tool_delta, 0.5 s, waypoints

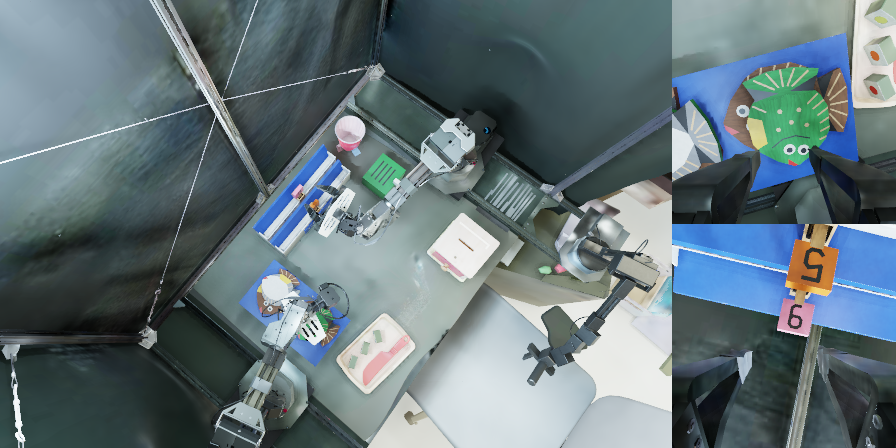R -76 1315 384, -63 52 58, -56 21 -80, 53. L -97 1362 19, 6 99 -9, 61 -11 -79, 42. Camera 1511, -1 97 22, 100 1 0

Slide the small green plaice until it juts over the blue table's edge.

R528494458514491463501 L509474508499501487499
